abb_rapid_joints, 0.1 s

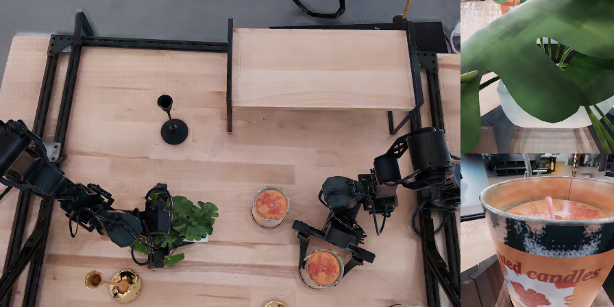R joints 8 123 16 82 -58 -21, -184 -185 27, -90 35 -25, 37 93 0, 76. L joints -29 111 21 60 -28 -15, -103 101 16, 5 -89 -45, -100 -6 0, 57. Camera -263 0 999, 33 2 -94, 5 -100 0
T_ROB_R: MoveAbsJ [8.2,122.7,16.5,81.8,-57.7,-20.6], vmax, fine, tool0;
T_ROB_R: g_MoveTo 75.7;
T_ROB_L: MoveAbsJ [-28.6,111.0,21.0,59.7,-28.0,-15.4], vmax, fine, tool0;
T_ROB_L: g_MoveTo 57.4;

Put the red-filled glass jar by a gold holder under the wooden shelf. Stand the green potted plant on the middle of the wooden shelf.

T_ROB_R: MoveAbsJ [8.1,118.7,16.1,78.3,-57.9,-20.5], vmax, fine, tool0;
T_ROB_R: g_MoveTo 63.4;
T_ROB_L: MoveAbsJ [-28.6,106.6,21.0,55.5,-28.0,-15.3], vmax, fine, tool0;
T_ROB_L: g_MoveTo 44.9;
